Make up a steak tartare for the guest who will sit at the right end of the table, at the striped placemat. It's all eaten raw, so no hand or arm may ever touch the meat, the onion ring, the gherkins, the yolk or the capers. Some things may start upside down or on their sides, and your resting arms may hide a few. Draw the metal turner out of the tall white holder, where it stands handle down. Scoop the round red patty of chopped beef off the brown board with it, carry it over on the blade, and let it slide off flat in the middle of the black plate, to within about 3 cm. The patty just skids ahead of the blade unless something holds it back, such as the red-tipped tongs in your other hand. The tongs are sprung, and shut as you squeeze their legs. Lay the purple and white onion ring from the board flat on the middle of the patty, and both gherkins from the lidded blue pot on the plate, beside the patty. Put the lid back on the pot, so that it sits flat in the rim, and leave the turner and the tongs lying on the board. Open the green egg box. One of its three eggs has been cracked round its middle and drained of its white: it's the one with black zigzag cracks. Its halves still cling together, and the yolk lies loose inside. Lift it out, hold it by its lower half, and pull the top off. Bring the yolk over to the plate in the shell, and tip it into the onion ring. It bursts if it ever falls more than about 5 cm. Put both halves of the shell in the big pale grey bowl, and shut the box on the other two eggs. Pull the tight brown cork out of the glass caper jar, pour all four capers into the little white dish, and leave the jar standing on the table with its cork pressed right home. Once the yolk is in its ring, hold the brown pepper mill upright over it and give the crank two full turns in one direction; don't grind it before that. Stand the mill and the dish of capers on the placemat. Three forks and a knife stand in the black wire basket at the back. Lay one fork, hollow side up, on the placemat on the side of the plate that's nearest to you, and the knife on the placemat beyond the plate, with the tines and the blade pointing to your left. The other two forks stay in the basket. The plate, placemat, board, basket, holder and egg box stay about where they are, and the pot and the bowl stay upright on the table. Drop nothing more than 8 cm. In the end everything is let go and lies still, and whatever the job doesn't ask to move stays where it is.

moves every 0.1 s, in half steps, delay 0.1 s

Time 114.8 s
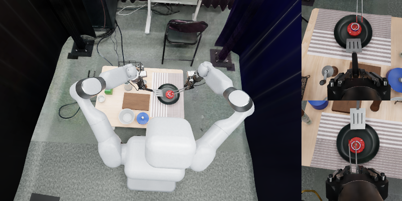C569 R572797389472596497488500599020e618683315 L494791387533594504512500401019e426666327

R498496501
R498496501
R498496501
R498496501
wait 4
L482512489499502490490
L465524480499504480490
L441540472497502476490
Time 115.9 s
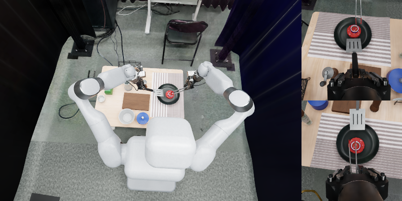C569 R572797389471596497488500599020e618683315 L493791386538592504510500401019e422667325

L443544468498504473490
L453538470499502477490
L454538471499502477490e428558472
L451538471499504474490e427568468
L452536475499502477490
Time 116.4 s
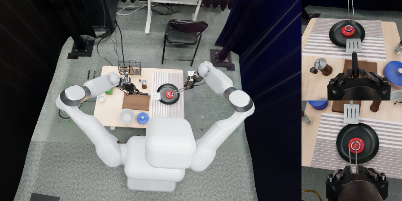C569 R572797389471596497488500599020e618683315 L479801379560580502505498400019e402681318

L455534478499502477490
L449538475501504473490
L448540476500502479490
L448540476499502480490
L449536475499504474490
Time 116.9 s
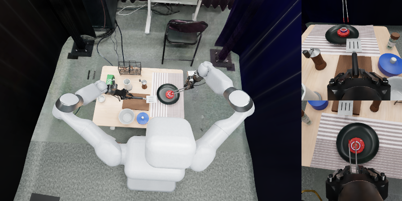C569 R572797389471596497488500599020e618683315 L469808374575566500501498400019e392694313

L449538478497502479490e474572483
L449542478500502479490e477580480
L452538481502502475490
L449542481499500480490
L467546489499500490490e498570491
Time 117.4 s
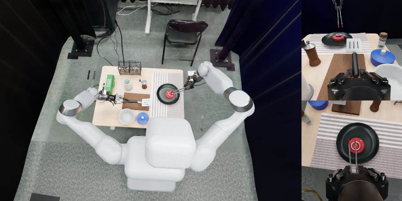C569 R572797389471596497488500599020e618683315 L457816367588547497497499400019e389711311

L486544496e498562489
L493536498499500496490
L493528498
L496526498500500497490
L499514498e493530482
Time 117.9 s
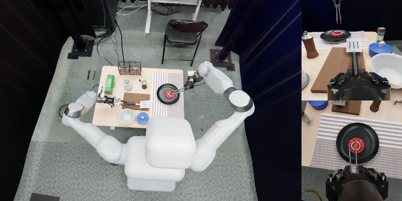C569 R572797389471596497488500599020e618683315 L453825366590543496496499400019e389723311

L499514496e490530477
L500508503
L499512498
L500514497
L502514499e497522487
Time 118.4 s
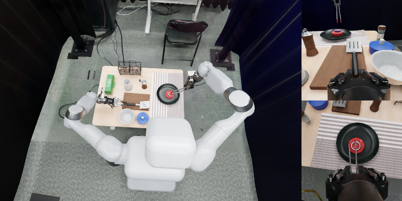C569 R572797389471596497488500599020e618683315 L453828366590543496497499400019e389728309

L502512499e496526483
L499508498
L496508495
L496508495498500501522
L496508495498500501522
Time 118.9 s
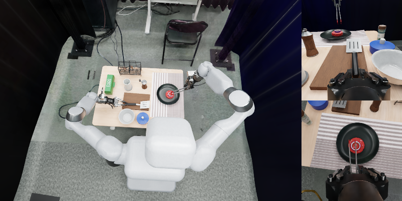C569 R572797389471596497488500599020e618683315 L454829367591542497496500400020e389732307

L498506494498500501518
L498504494
L499504496
L499504496
L498504494
L498504494
L499504496
L499504496
L498504494
L498504494
L499504496
L499504496
L498504494
L498504494
L499504496
L499504496
L498504494
L498504494
L499504496
L499504496
L490484495
L483464496
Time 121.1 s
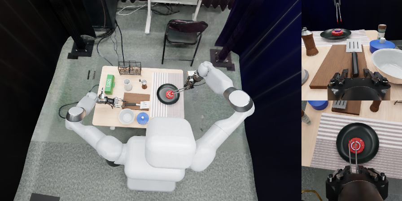C569 R572797389471596497488500599020e618683315 L453829367591542497496499400040e388731306

L482442492500500506500
L490432482501502510500e457456444
L520446465503506513500e459460437
L547466457503508516500
L555476450502510514500
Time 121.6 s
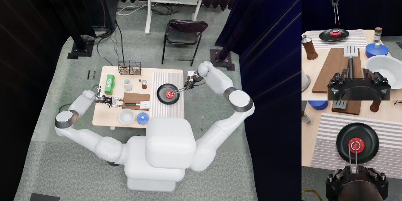C569 R572797389471596497488500599020e618683315 L452818362586551495495499400040e381722296

L552478450503508516500
L549486444501508520500
L551484448502508517500
L552482450502508517506
L548486448503508519506
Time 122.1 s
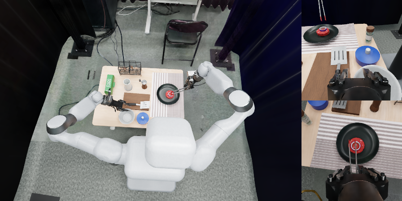C569 R572797389471596497488500599020e618683315 L464815351575565492489499401041e377715288

L549484452503508516500
L529490469501506510500e496504490
L523492475501506507500e498508491
L519494476501504510500
L523494475501504507500
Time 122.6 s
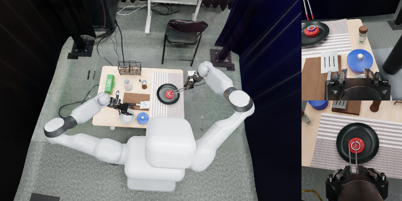C569 R572797389471596497488500599020e618683315 L473812341565575489484499401045e376714285

L518494481502502506500
L514496485501502507500
L511494488
L511496491501502504500
L506498492
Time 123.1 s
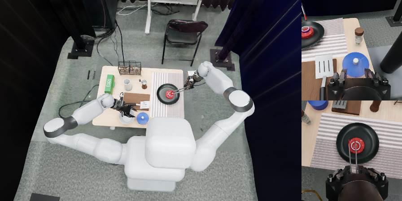C569 R572797389471596497488500599020e618683315 L476811338562578488483499401045e376714285

L509496492501502504500
L509498492
L508496493
hold
hold
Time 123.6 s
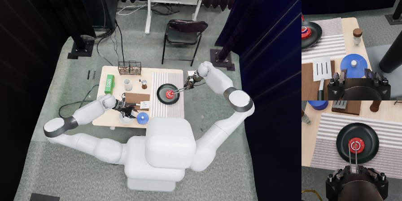C569 R572797389471596497488500599020e618683315 L478811336560579488482498402045e376714287

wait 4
L514518498
L529536496
L532544488498502501500
L525540489
L522532492
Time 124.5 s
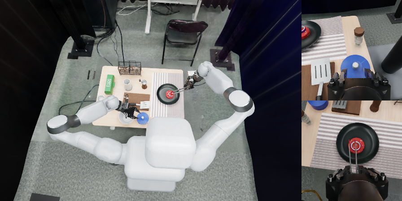C569 R572797389471596497488500599020e618683315 L483816336560580489482500402045e378716291

L516528491
L512524492
L506516495
L506512495
L506514495
